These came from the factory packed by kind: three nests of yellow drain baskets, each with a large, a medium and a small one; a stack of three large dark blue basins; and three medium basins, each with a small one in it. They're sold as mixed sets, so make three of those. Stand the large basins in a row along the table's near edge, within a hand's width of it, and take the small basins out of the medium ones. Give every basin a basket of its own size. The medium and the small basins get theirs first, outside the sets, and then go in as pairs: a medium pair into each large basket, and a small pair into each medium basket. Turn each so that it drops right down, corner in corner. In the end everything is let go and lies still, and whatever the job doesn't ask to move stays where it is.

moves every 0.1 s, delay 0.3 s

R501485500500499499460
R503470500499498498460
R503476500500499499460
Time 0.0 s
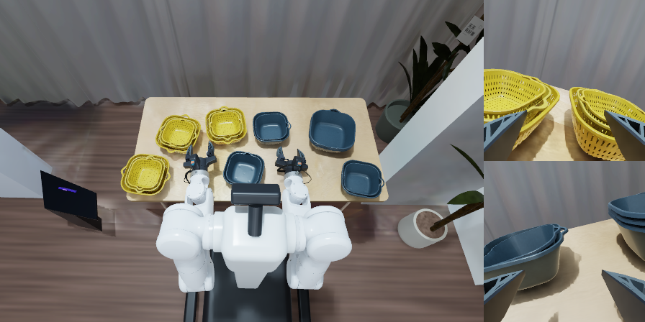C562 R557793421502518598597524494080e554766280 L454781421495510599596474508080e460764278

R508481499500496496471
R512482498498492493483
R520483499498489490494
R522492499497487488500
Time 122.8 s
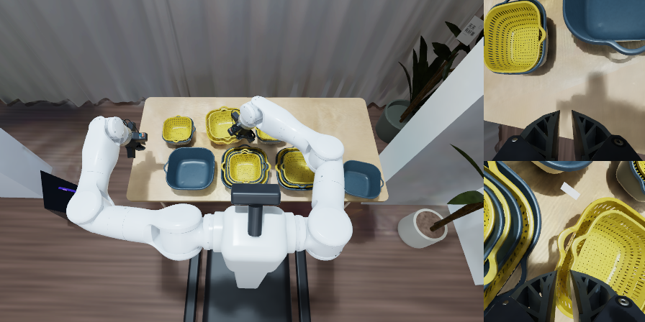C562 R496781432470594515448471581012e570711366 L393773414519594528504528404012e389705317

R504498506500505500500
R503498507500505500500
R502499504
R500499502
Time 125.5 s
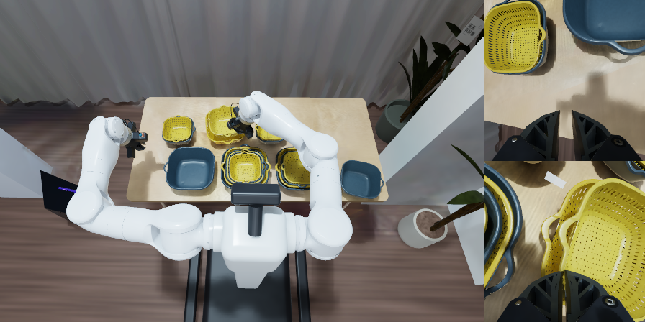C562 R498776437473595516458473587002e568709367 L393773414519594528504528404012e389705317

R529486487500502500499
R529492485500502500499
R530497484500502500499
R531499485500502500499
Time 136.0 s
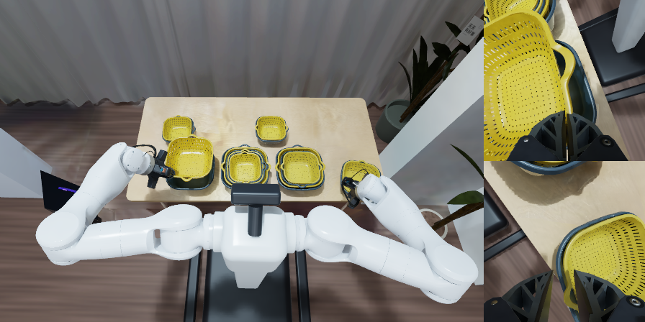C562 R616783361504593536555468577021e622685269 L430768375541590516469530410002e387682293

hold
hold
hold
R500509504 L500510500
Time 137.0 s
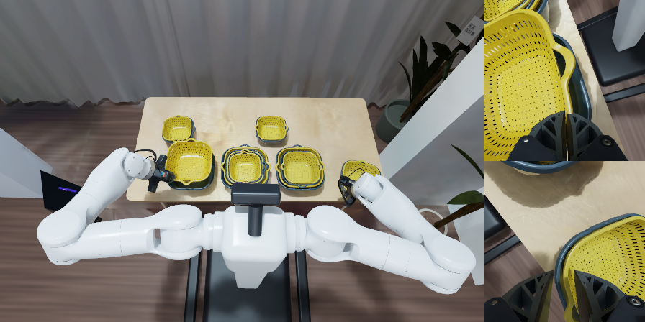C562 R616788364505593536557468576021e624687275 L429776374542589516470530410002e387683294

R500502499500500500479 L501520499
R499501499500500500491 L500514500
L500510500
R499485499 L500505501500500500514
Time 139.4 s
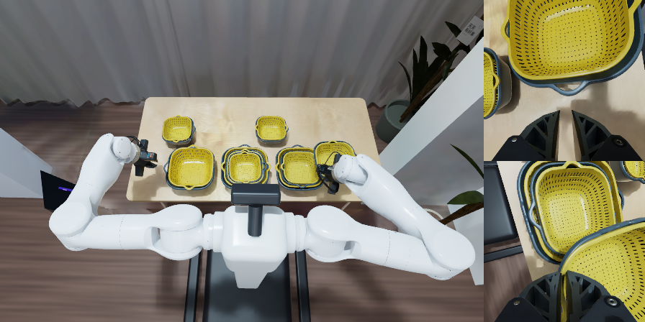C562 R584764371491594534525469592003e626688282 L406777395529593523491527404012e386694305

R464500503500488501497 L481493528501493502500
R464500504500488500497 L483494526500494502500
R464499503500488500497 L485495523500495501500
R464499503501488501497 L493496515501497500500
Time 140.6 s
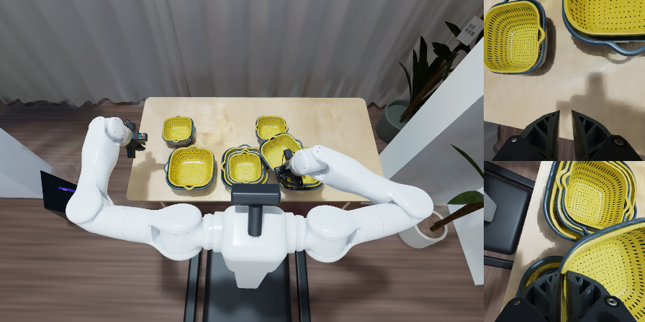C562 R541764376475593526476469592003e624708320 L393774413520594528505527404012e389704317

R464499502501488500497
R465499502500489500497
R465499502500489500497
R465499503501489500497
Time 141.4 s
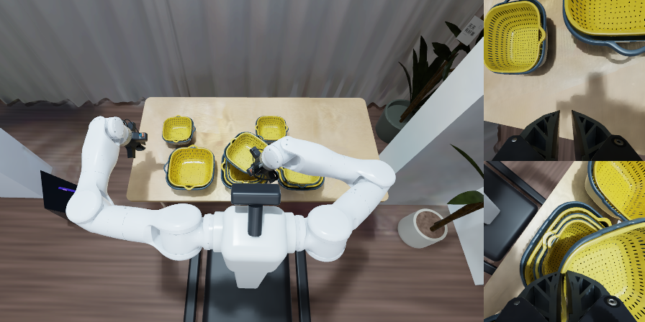C562 R511764379468593516447468579003e606715346 L393774413520594528505527404012e389704318

R465499502501488500497
R466499502500489500497
R466499503500489500497e469489517
R466500503500489500497e469486516
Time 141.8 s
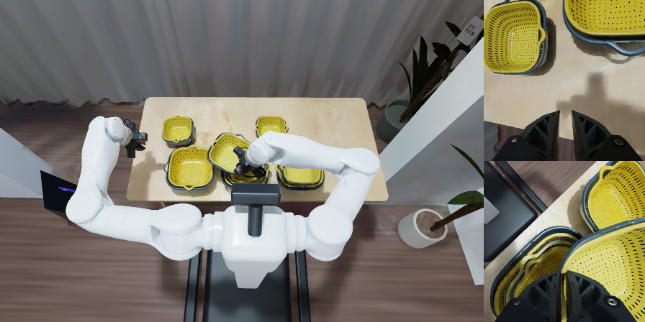C562 R497764380465593510434468568003e595712356 L393774413520594528505527404012e389704318

R466499504502489499497
R466500503501489499497
R468500502500490500497
R480500502500494500497
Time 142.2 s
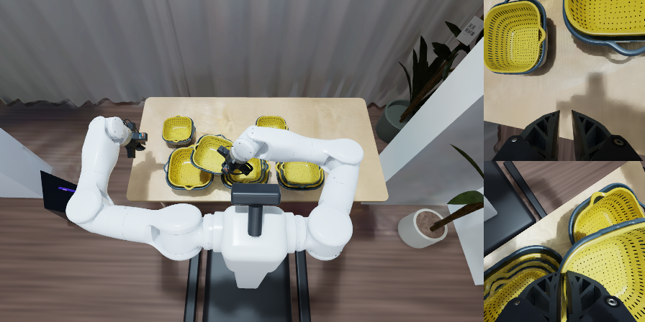C562 R482764380464593504424468556003e583710363 L393774413520594528505527404012e389704318

R485502502501495500497e485491504
R485505502501495500497e485490504
R486505502501495499497
R488504501500496499497
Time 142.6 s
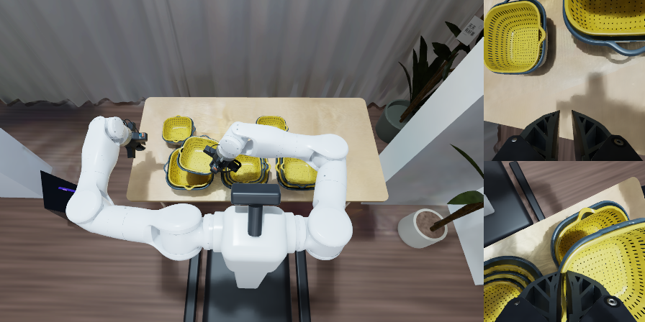C562 R471765381464593500417468546003e572709367 L393774413520594528505527404012e389704318

R490502501
R493502501500498500497
R493502501500497500497
R493502501
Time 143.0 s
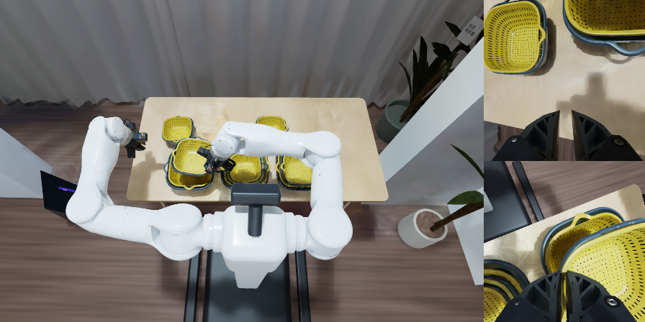C562 R466766382464593498414468541003e566707368 L393774413520594528505527404012e389704318

R493503500500498500497e494493501
R494503500500497500497e495493501
R498500502
R499499502
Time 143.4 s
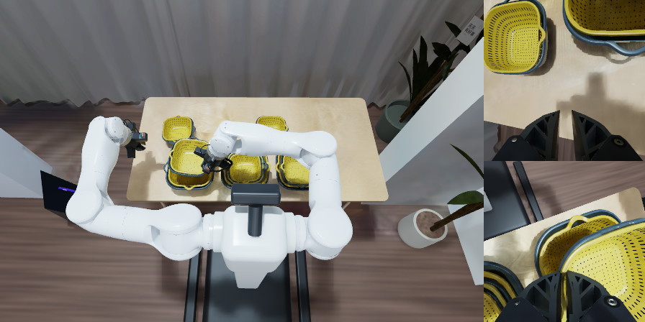C562 R463767382464593496413468538003e563707368 L393774413520594528505527404012e389704318

hold
hold
hold
hold
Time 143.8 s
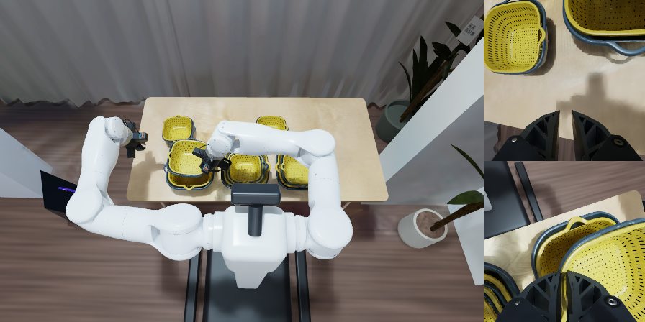C562 R462768382464593496413468537003e562705368 L393774413520594528505527404012e389704318

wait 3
R500510500501498500497
R500521499501497500497
R501528498501497499497
R501528498501496499497
R500525498500497500497
R500522499500498500497
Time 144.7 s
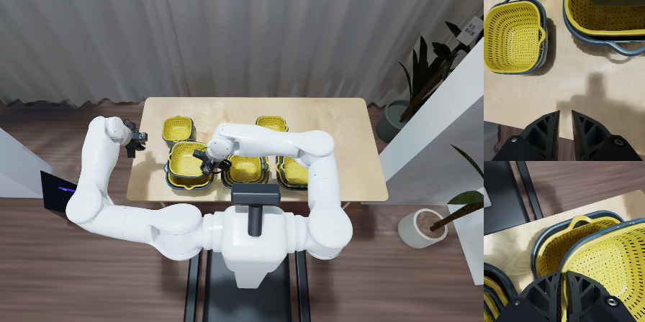C562 R462773382465593496411468533003e562707368 L393774413520594528505527404012e389704318

R500520499
R500519499
R500514499
R500510499
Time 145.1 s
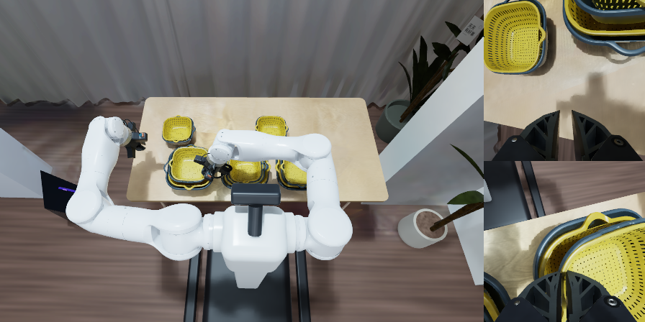C562 R462782382465594496410468529003e561711368 L393774413520594528505527404012e389704318

R500505500500500500514
R500503500500500500509
R506488501500501500505
R512475502
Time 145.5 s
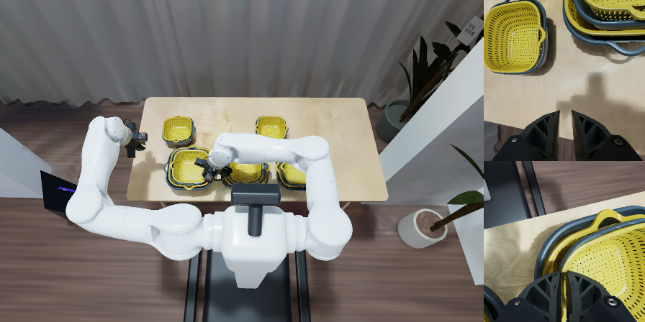C562 R462787382465594495410468529004e561713367 L393774413520594528505527404012e389704318

R518474510500505501509
R523480513499508501509
R527489515499510501505
R527494517499512502500
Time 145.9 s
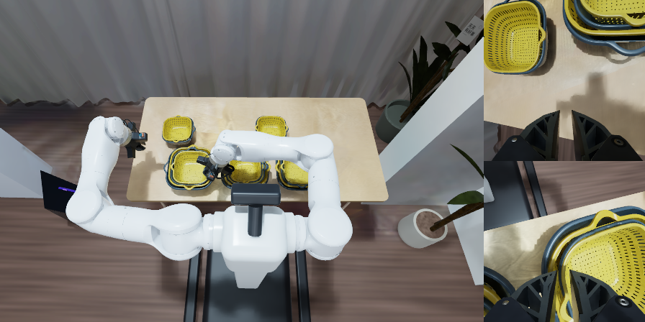C562 R465782383465594496410468531014e564711367 L393774413520594528505527404012e389704318

R528498517498512502500e528507493
R528499517498512501500
R528500516498513501500
R528500516498513502500
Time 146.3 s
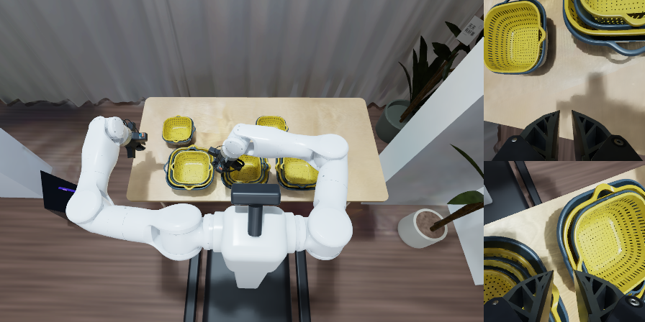C562 R476777389463593500417467545020e575709366 L393774413520594528505527404012e389704318

R529501517498513502500
R529501517498513501500
R528501517498513501500
R528500517498512502500
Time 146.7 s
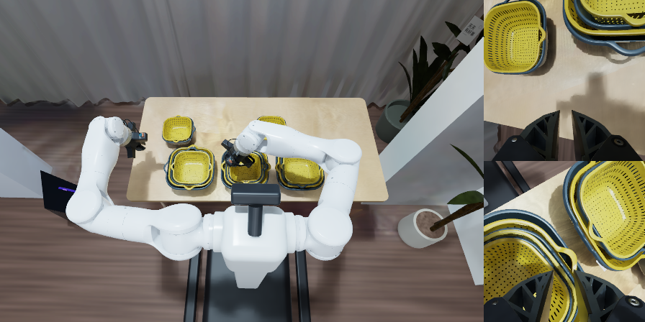C562 R488777396462592504427467560020e585711362 L393774413520594528505527404012e389704318

R528500517499512502500
R529501518499513502500
R528501516498513502500
R529501517498513501500
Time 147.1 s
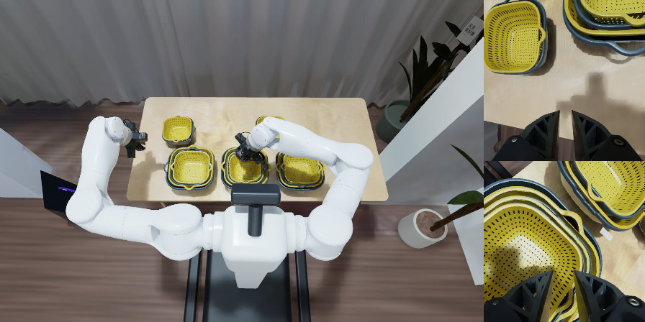C562 R500777403461592509440467573020e593711358 L393774413520594528505527404012e389704318

R529501518498513501500 L505503505500503500509
R529501518498513501500e512507489 L509506510501506501509
R529501518498513501500e511507489 L514509515501508501505
R529501518498513502500 L514510516501509500500
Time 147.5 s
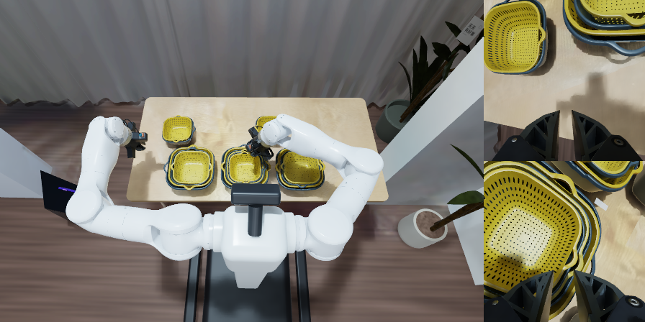C562 R512777409461591514455468583020e600711353 L393774414520594528504527404014e389705318

R530501518498513502500 L516511517501509500500
R530501518498514501500 L514511516500509501500
R528503518499513501500 L515510516500509500500
R526504517499512501500 L514508515501508500500
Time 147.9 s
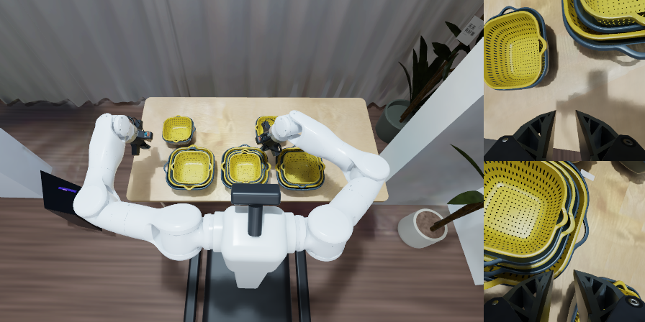C562 R524777416462591519472469591020e604713349 L398777419522594527493529405020e391708324

R517504510499508501500 L509505509501505500500e504500510
R510508510499506501500 L509505509500504500500
R509512510499505501500 L508505510500505500500
R508513510499505500500 L510506511501506500500
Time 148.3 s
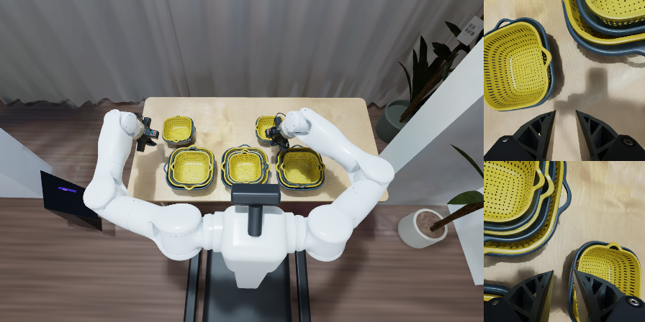C562 R534777423464590524488470595020e606713347 L403781424524594524481529406020e395712331

R506510508499505500500 L507506508501505501500
R504508506499504500500 L506504507500503500500
R505507504 L505503506500503500500
R504507504499502501500 L504503505
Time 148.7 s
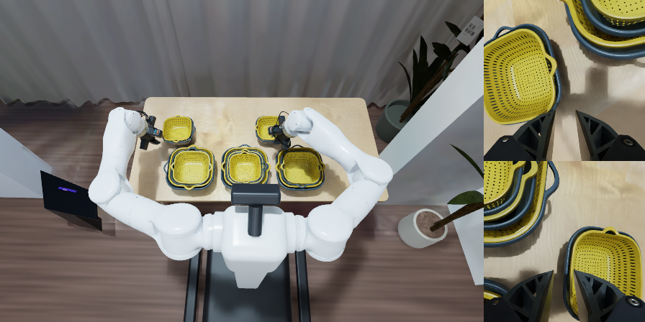C562 R538781427465590526495471596020e606715347 L406783428525594523474530408020e397712335

R504507504499503501500 L504503504500502500500
R503506504 L504503504501503500500
R503506504500503500500 L504503504
R502504502 L502502502
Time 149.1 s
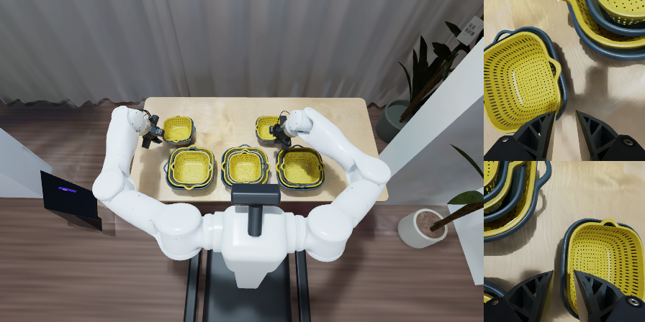C562 R540784429466590526499472596020e605716347 L408785430526594522471530409020e399713337

R501502500
hold
hold
R496509502499500500500 L504510503499502500500
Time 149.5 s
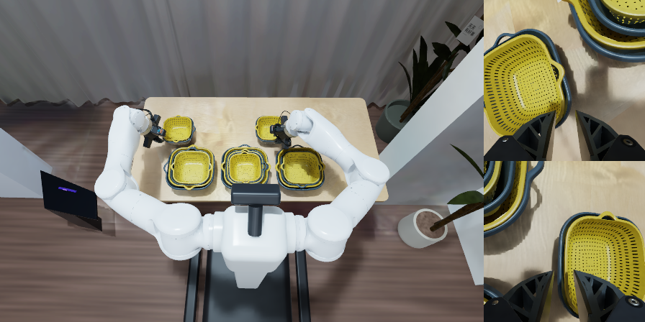C562 R541785430466590527502472596020e604716348 L409785431526594523469530410020e400714339

R491517504498500499500 L507521506499503499500
R492519503 L508522505
R495516503 L506518503
R498513502 L504513501
R498510501 L503510500
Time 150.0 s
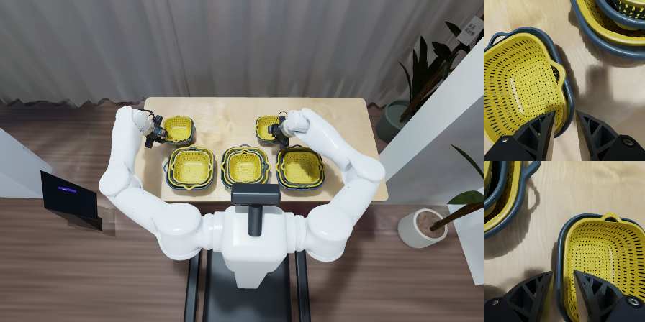C562 R538790432467591526502474596020e601718350 L411791433528594522467530411020e403716342

R500506500500500500480 L501506499500500500480
R500503500500500500480 L501503499500500500480
R501502499500500499492 L500501499499500500492
R501502499 L499501499499500500495
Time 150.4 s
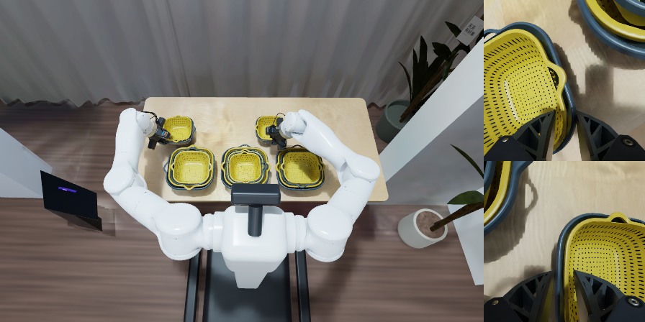C562 R537793433467591526502474596014e599719351 L412794434528594522467530411014e405717343

R501486499 L500487499500500500495
R501471499 L500474499500500500495
R501454500 L499457501
R502447498 L500449502
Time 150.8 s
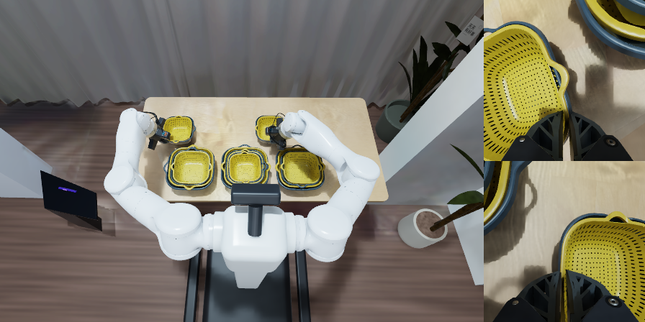C562 R537793432467591525502474597004e599719351 L412794433527594521467530410005e405717343

R506455491 L503453496
R510466484 L506460488
R513480477 L506473480
R514487475 L507482477
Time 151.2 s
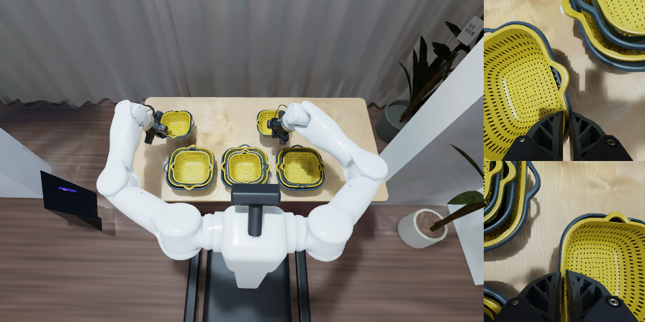C562 R538776430468591525502474597004e603713350 L413779432527594520467529410005e401712340

R515494472 L509492472
R516498471e521503474 L510496471
R515500471500500501496e520503473 L509499471
R515500471 L509500471
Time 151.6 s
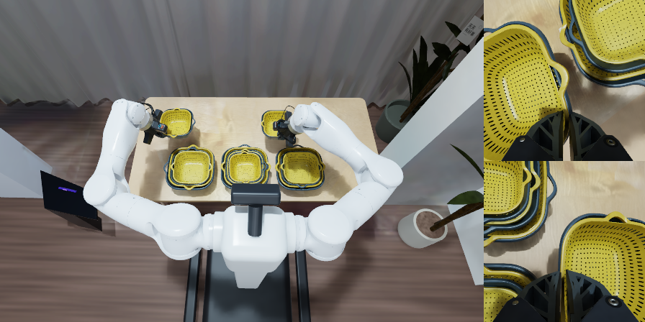C562 R543768421468591526502474596004e611709342 L416769424528594521467530410005e395708332

R516500472 L510500470
R516500472 L510500470
R515500471 L509501470500501501496
R515500471501499500496 L509501470
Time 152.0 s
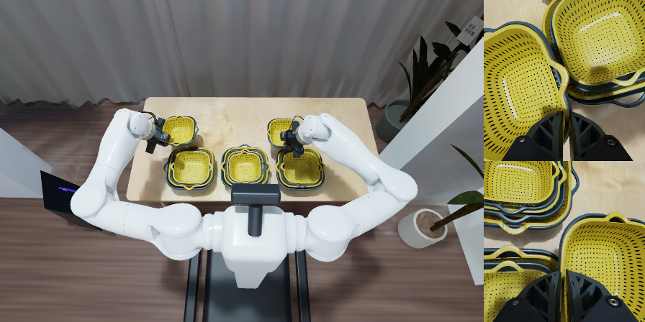C562 R549768409467591525502474597004e619709331 L421769413528594522467530411005e390704321

R516500471 L510500470
R516501471 L510500470
R516500471 L510500471
R515500472 L509501472
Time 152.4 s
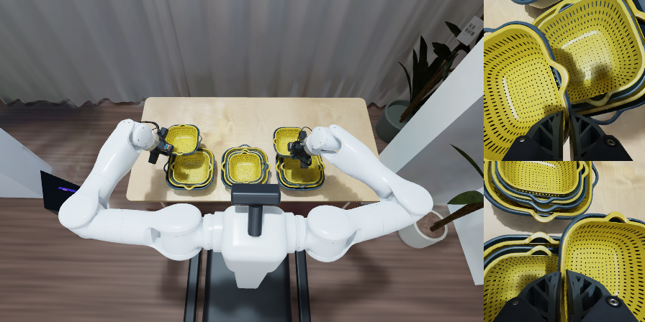C562 R555768397466591526502473596004e625706319 L425769401527594522466531411005e387699311

R510500483 L505501482
R507501486 L504500484
R507501485 L506499484
R509501484 L506500483
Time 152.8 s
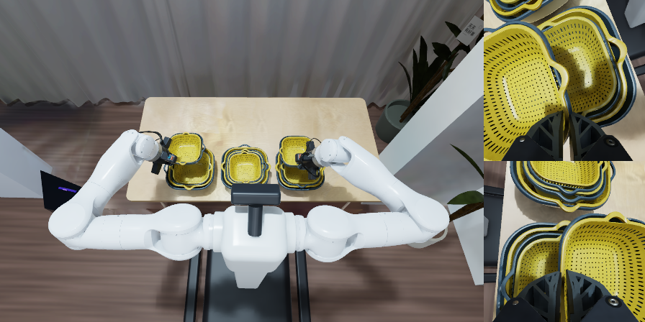C562 R561768386467591526502473596004e628700306 L429769391527594522466531411005e386693303

R507500487 L504500486
R505500490 L503500489
R504501492 L502500492
R504501492 L502500492
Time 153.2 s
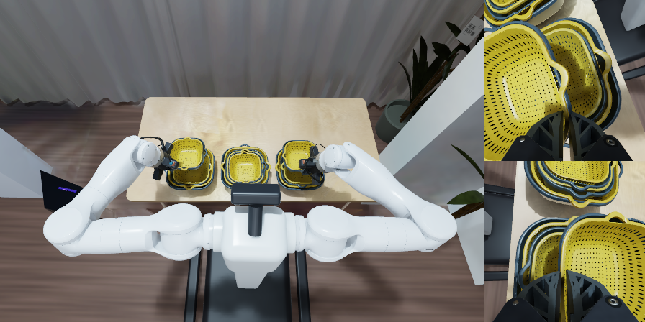C562 R563769380466591526501473596004e629697300 L431769384527594522466531411005e386690299

R504501492 L503500493
R503500493 L503500493
R503500493 L503500493
R502500496 L501500495
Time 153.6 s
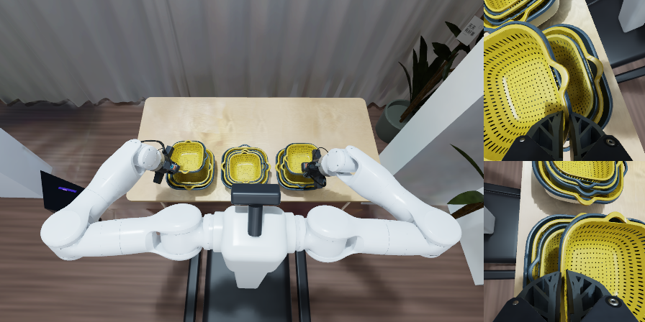C562 R565769377467591526501473596004e629695295 L432769381527594522466530411005e386688296

R501501498 L500500498
hold
hold
hold
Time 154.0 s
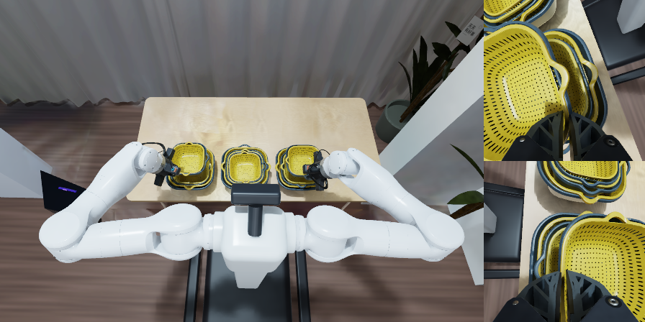C562 R566769375467591526501473596004e628694293 L433769379527594522466530411005e387687295

hold
R500513500501500501496 L499512500
R500525501 L498525500
R501531498 L499532498
R500531499500501500496 L500532498500499500496
R500526499 L500526498
R500521498 L500521497
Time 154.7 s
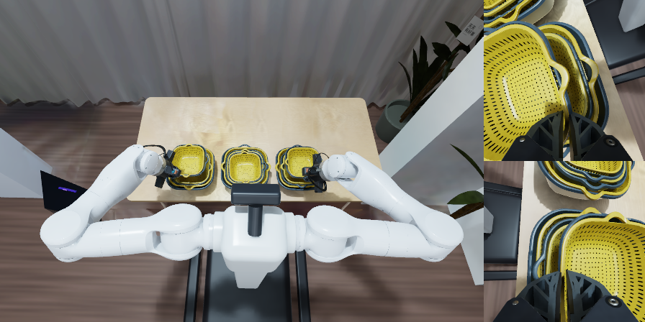C562 R566775376466590527502471596004e628694294 L432775379527594522466531411005e386687296

R500514499 L500514500
R500510499 L501510500
R500505500500500500514 L501505500500500501514
R500502500500500500508 L500503500500500501507
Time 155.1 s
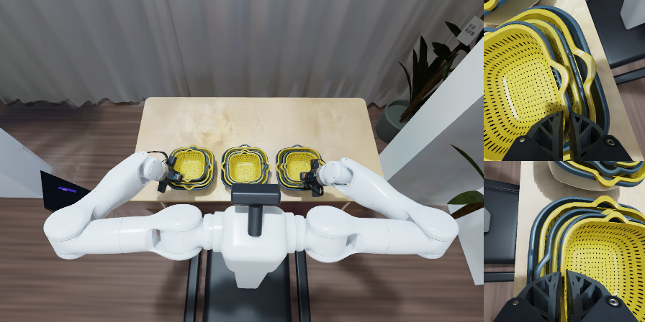C562 R566784375466590528503471596004e629696297 L432784379527594523467531411005e386690298

R504490496 L498490497
R508479493 L494478494
R512465493500500500540 L489464494500500500540
R513458493501500500540 L487456494501500500540
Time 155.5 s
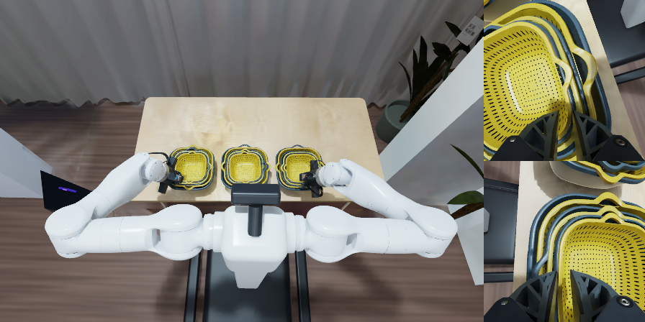C562 R566785375466590528503471596012e629696296 L432786378526594523467531411013e386690298

R513458495502500500534 L487456495501500501534
R511460496501500500515 L488459495501500501515
R509468498501500499505 L491468498502500501505e507483486
R507475499e496488488 L492475499e506486490
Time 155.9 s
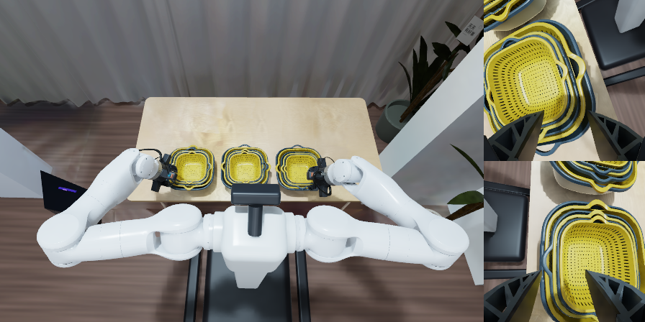C562 R571772371465590527503472596050e628690287 L428772375527594521467530410050e387683291

R503487499e498491494 L496489497
R502497500 L498497499
hold
hold
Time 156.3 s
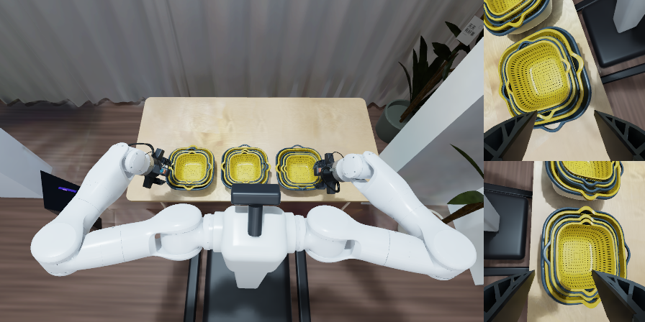C562 R574760369466590528502471596059e626686281 L425760374526594523467531411059e389678286

hold
hold
hold
hold
